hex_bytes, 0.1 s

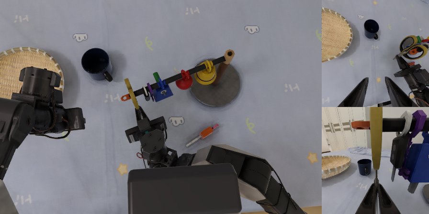R -65 875 201, -33 38 86, 93 -3 37, 3. L -212 749 141, 23 96 14, 97 -24 6, 33. Camera 1002, 0 97 23, 100 0 0

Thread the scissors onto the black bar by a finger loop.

7FF8188028268067FFFFF800800800800800800A49
